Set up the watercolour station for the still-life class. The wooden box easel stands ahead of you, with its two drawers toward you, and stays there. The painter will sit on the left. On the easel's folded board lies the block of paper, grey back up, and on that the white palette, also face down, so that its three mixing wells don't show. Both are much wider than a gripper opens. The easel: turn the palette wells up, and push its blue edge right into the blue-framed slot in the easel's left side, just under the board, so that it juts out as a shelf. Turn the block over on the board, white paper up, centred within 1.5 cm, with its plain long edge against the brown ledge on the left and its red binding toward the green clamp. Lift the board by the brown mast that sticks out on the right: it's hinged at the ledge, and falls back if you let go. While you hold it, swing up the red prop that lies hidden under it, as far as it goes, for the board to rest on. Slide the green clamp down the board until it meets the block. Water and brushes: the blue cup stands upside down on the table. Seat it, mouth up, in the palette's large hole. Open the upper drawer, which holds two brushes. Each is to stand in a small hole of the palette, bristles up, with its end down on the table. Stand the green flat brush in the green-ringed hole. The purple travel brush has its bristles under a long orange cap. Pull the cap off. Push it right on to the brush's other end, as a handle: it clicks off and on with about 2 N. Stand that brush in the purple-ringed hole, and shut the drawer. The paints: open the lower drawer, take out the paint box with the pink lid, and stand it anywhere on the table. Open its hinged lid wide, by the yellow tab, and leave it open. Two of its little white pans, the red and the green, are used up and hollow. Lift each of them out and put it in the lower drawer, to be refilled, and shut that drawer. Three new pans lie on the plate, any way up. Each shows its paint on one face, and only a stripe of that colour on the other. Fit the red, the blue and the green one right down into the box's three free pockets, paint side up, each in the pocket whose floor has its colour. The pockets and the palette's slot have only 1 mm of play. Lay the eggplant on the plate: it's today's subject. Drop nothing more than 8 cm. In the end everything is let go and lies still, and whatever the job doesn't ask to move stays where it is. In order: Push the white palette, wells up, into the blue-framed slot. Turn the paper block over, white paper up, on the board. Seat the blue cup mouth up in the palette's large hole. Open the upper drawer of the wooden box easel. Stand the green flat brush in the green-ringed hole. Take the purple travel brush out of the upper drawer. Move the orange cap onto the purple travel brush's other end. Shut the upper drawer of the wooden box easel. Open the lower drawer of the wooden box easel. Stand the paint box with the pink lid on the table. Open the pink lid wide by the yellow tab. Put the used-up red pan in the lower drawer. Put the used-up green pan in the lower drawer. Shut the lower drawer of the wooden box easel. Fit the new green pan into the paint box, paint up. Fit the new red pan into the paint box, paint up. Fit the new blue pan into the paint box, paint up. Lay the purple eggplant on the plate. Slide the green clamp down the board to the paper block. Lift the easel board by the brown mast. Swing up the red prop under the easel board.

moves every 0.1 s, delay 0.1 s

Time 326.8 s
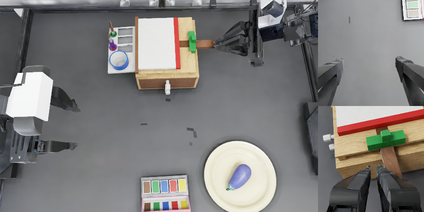C572 R528637330414550508514509599007 L455621275557582500500500400061

R480509515506486504493
R474514507503492503493
R475514500501496502500
R478506497
R481500497
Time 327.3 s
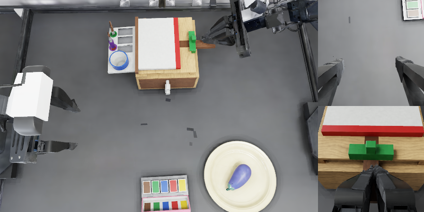C572 R520642336412548498498500600000 L455621275557582500500500400061

R481497498
R481497497
R484497497
R486496497
R487496496
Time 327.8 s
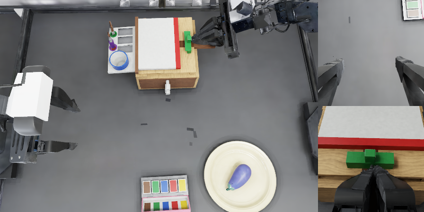C572 R514643336412548499498499600000 L455621275557582500500500400061

R487496496
R487495496
R489495497
R492496495
R493495493
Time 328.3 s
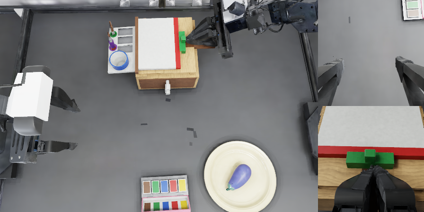C572 R511643336412548499498499600000 L455621275557582500500500400061

R494495493
R495496493
R496495494
R496496495
R497496495
R497496495
R497496496
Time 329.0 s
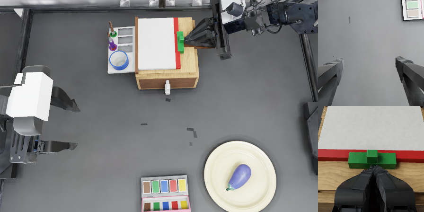C572 R510642335412547499498500600000 L455621275557582500500500400061

R498496496
R498497496
R498497496
R498498496
R498498496
R499498497
R499498497
R499499498
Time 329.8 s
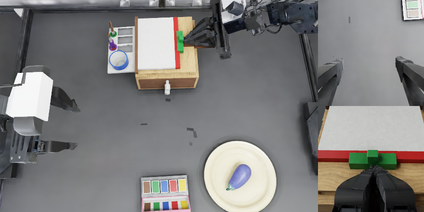C572 R510641335411546499499500600000 L455621275557582500500500400061

R499500498
R499500498
hold
hold
hold
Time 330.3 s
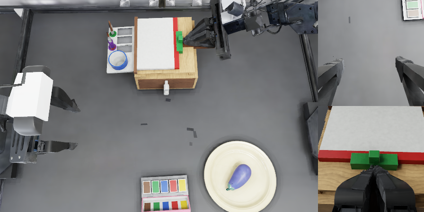C572 R509641334411546498498500600000 L455621275557582500500500400061

hold
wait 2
R509493499 L513500505500499503500
R518486498 L527502511500499505500
R526483500 L537501516500499507500
R525488506500503499500 L531500513500499505500
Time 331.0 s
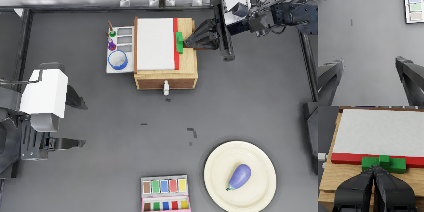C572 R512637330411546495494500600000 L462621278553585501501500400061

R532493511500504501514 L530501515500499504493
R539496512499503503514 L532501518500499503493
R545496513499503505511 L535502522500498504500
R537497513499503504500 L528501517499498503500
R537500513499504506516 L527502518499499502500
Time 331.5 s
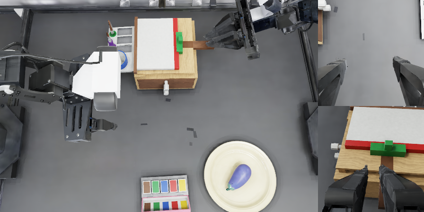C572 R523633330409541495494500600013 L474624285547588502502501400055

R540503513499505508516 L529503522499499502500
R546504516498507509510 L533503527499499502500
R536504515498507506500 L524501519
R521504512498505503500 L523501519500499500493
R511504508498503501500 L527502521500500500493
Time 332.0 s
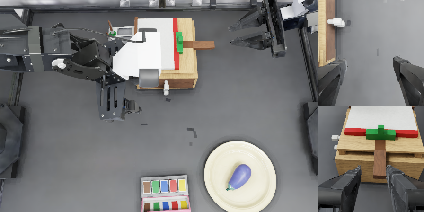C572 R536632332405530497497499600029 L486627294542591501504499400052

R508505508499503500500 L531504527
R508507508499504499500 L522500521
R508507509498504499500 L522500521
R508507509498504498500 L526501522499500499500
R507507507498503498500 L530503527
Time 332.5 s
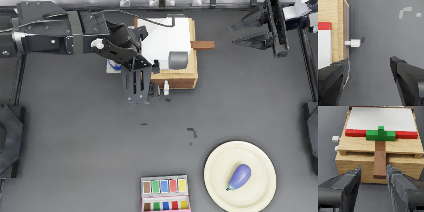C572 R537631333404529498497499600029 L496631303541591501503499400048

R504505504 L521498521
R502504502 L521498522500500497492
R501502501 L525499524500501497492
L529502529500501497500
L520497522500500497500
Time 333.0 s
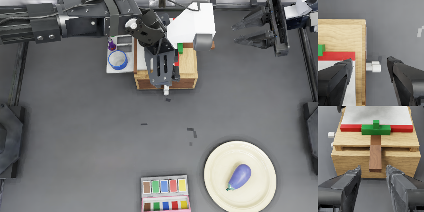C572 R538633334405531499499501600029 L508636315541591499503498400040

L520497522500500496500
L523498525501501496500
L524499528501500495500
L519497524501500496500
L516494520501500496494
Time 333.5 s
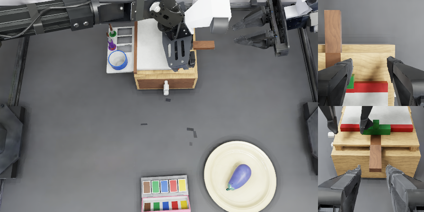C572 R538633334405531499499501600029 L515640324543590499502498400040

L514492517501500496494
L512491516501500496500
L510490513501501496500
L509489511501501496500
L508489509501500496500
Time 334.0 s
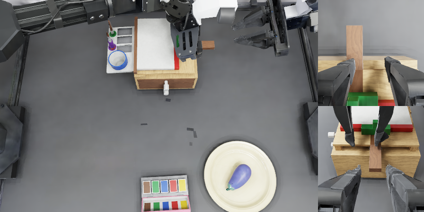C572 R538633334405531499499501600029 L520643331545589499502498400035

L507488508501500496500
L507487508501500497500
L507487509501500496500
L506487508501500497500
L504487505501500497500
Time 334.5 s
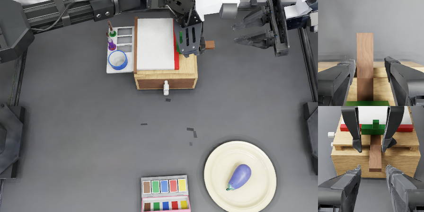C572 R538633334405531499499501600029 L522644334546589500502499400035

L504486503501500497500
L503484502501500497500
L503485501501501497500
L503485500501501497500
L502485501501500497500
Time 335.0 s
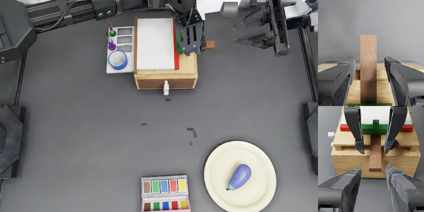C572 R538633334405531499499501600029 L523644334546589499501499400035

L502486501
L501488501
L501488501
L501490501
L500495501
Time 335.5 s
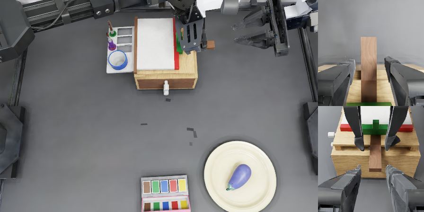C572 R538633334405531499499501600029 L523641335548588500502499400035

hold
hold
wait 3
L504506500
L507511500
L508515500
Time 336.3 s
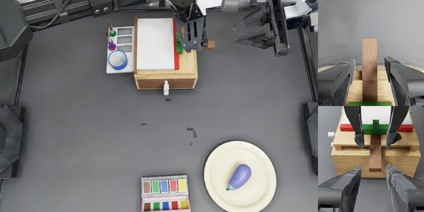C572 R538633334405531499499501600029 L524639335549587501502500400035

L507521500
L506521499
L505519497
L505518496
L505519495
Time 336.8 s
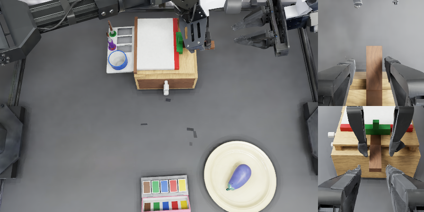C572 R538633334405531499499501600029 L526642336549587501502500400035

L505519494
L504516494
L503514494
L502512494
L502512495
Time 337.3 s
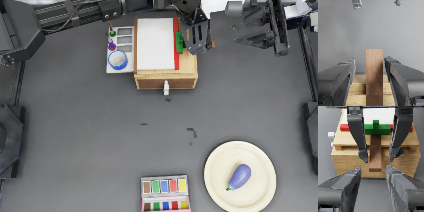C572 R538633334405531499499501600029 L527644336549587501502500400035

L502512495
L501512495
L501509496
L500506498
L500504498
hold
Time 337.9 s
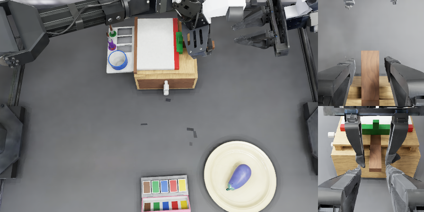C572 R538633334405531499499501600029 L527647335548588500502499400035

L500501499500501500495
L500501500500501500495
L500501500500500500494
L499500501500500500494
L499500500500501500494
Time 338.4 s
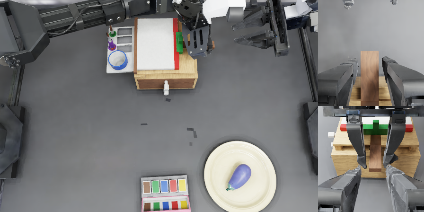C572 R538633334405531499499501600029 L527647335548588500502499400026

L499500500500501500494
L499500501500500500494
L499500501500500500494
L500500500500500500494
L500500500500500500495
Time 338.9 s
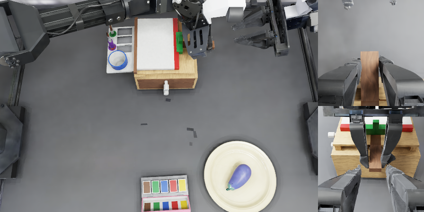C572 R538633334405531499499501600029 L527647335548587500501499400020

L500500500500500500495
L500500500500500500507
hold
hold
hold
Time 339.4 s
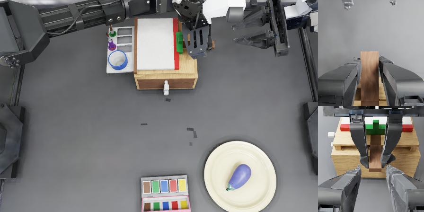C572 R538633334405531499499501600029 L527647335548587500501499400020

hold
L499484501501500498500
L499468501501500497500
L494455499501500496500
L489446499500500495500
L484442499500499494500
L480445499500499495500
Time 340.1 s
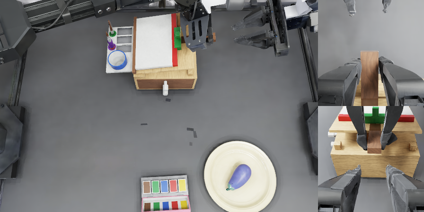C572 R538633334405531499499501600029 L525633334553585500501500400020

L475447500500500495500
L471450500500500495500
L467454499500500495500
L464458499500500495500
L462464501500500495500
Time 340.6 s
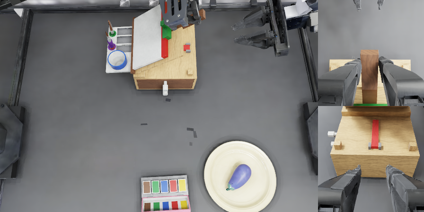C572 R538633334405531499499501600029 L513613334559580501501500400020

L462469501499500495500
L474480501499499496500
L487491501
L496496501
L498498501
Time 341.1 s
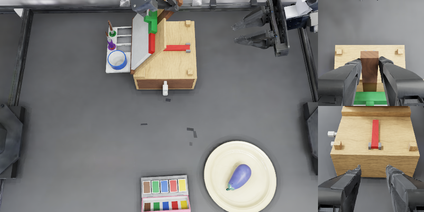C572 R538633334405531499499501600029 L504606334563578500501500400020

L498498501
L498498501
L498498501
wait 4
R485504501500499498500
R471508502500498495500
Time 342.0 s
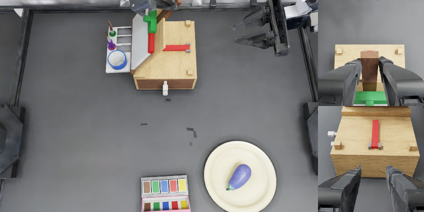C572 R538633334405531500500501600029 L504605334563578500501499400020

R461511503501497493500
R458511501501497492500
R457510500501498492500
R460508500501499493500
R460509500501499494500
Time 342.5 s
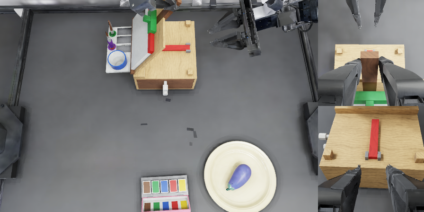C572 R522639334410543497497502600029 L504605334563578500501499400020

R462509500501500495500
R464507499502501495500
R473503499502501497500
R477501499501501498500
R480501500501501498500
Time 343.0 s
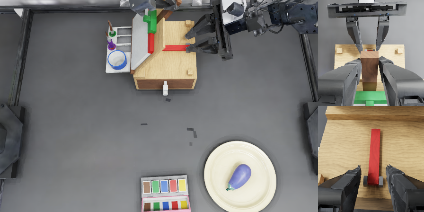C572 R510643334413549498499502600029 L504605334563578500501499400020

R480500499
R482499498502500499500
R485499498
R487498499501501499500
R488498499
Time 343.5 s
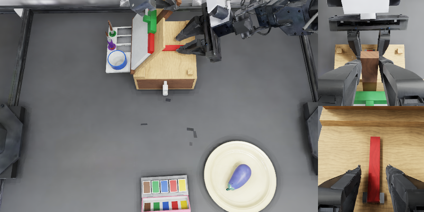C572 R504645334415552499500501600029 L504605334563578500501499400020

R487497499
R487497499502500500500
R490496499
R493496499
R495495500
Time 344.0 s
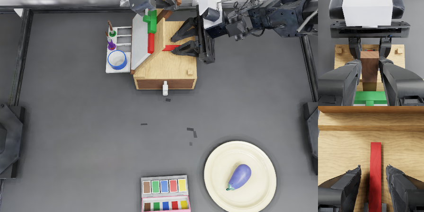C572 R502645333415553500501501600029 L504605334563578500501499400020

R495496500
R495496500
R495495500
R496496500
R498498499
hold
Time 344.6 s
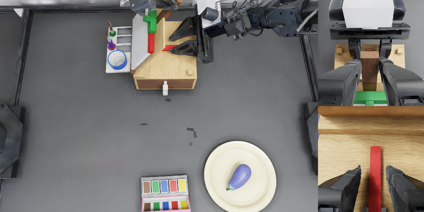C572 R501644333415553501501500600029 L504605334563578500501499400020

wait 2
R497502501
R494504502
R494507501
R494507501499500499500
R495507501
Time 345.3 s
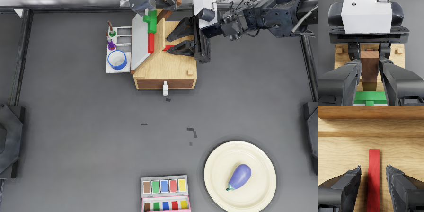C572 R499646334415552501501500600029 L504605334563578500501499400020

R495506500
R495506498
R497504498
R499502498
hold
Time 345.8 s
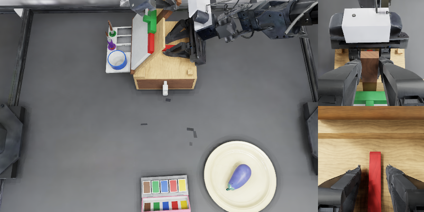C572 R497647334415553500501501600029 L504605334563578500501499400020

hold
R501501500501500500495
R500501500501500500495
R501501500500500500495
R501502499500500500495
R501502499500500500495
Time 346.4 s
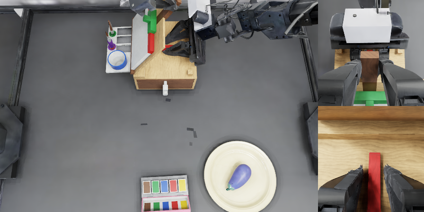C572 R497647334415553501501500600022 L504605334563578500501499400020

R501502499500500500495
R502502499499500499495
R502503499499500499495
R501502499500500500495
R501500500500500500495
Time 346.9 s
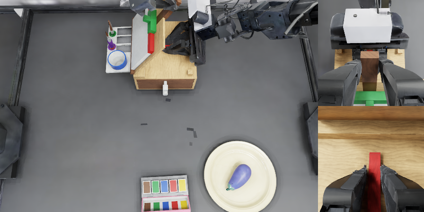C572 R497647333415553501501500600014 L504605334563578500501499400020

R500500500500500500495
R501500500500500500495
R501500500500500500495
R501500500500500500509
hold
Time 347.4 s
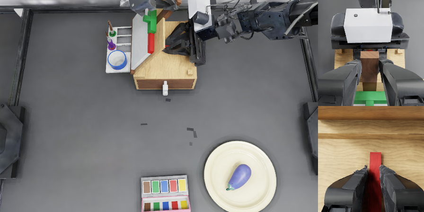C572 R497647333415552501501500600014 L504605334563578500501499400020

hold
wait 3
R503495500499500503500
R505490498499500507500
R505485498499501510500
R505480499500501512500 L500502500
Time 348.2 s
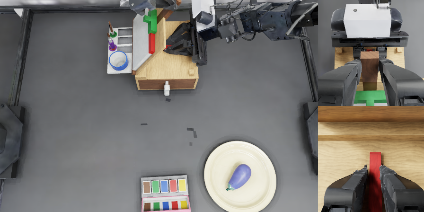C572 R498646333412547500501501600014 L504605334564577500501499400020

R507475499500501515500 L500503501
R509474499500500517500 L500503501
R513481499498500518500 L500503501
R515489499497500516500 L500503501
R512495498498500511500 L501503500
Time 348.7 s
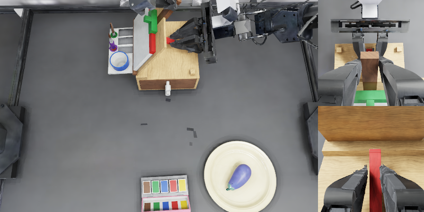C572 R502637333403525501501502600014 L504605334564577500501499400020

R513491501500500512500
R515484503501500516500
R511489502501500512500
R505495501500500506500
R501498502
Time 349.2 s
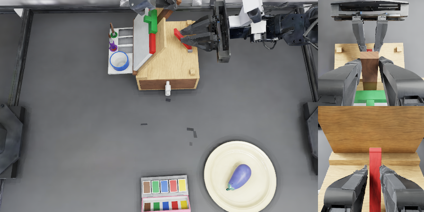C572 R507633333400509500500501600014 L504605334564577500501499400020

R500498501 L500502500
R499499501 L500502500
R499499502
R499498501
hold
hold
R499498502
R500499502
R499498502
R499498501
hold
R499498501
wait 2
R502498500 L513509500500500502500
R504498499 L526517500500500503500
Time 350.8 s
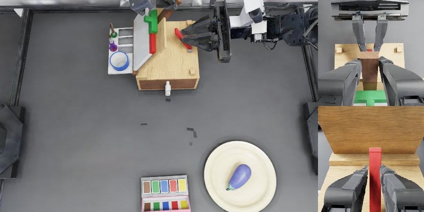C572 R507633333400508501501501600014 L505605334563577500502499400020

R505497498 L528518500500500503500
R505497499 L524517500501500503500
R505498500 L520515500
R505498500 L518514500501500502500
R505498500 L515511500
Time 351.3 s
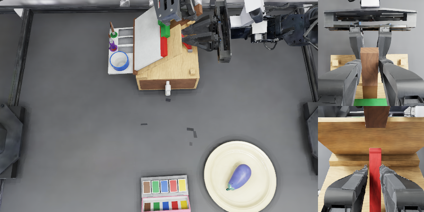C572 R507633333400508500501501600014 L514614335560580500502499400020

R505498500 L510503499500500501500
R505498500 L507501499
R504498500 L507500499
R504498500 L507501499501500500500
R504498500 L507501499
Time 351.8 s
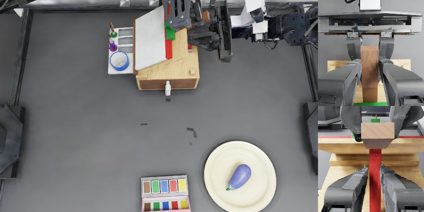C572 R508633333400508500500501600014 L518619335558582500502499400020

R503499500 L507500499
L506501498
L505502496501501501500
L505503495
L504503495
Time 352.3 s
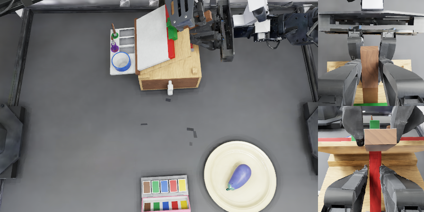C572 R509633334400508501501501600014 L519619335557582501503499400020

L504504495
L504503495
L504503495
L504503495
L504503495
L504503495
L504503494
L504503494
L504503495
L504503494
L504503495
L504503494
R500500500500500500490 L504503494500501500518
L504503494500501500518
L503498493500501500512
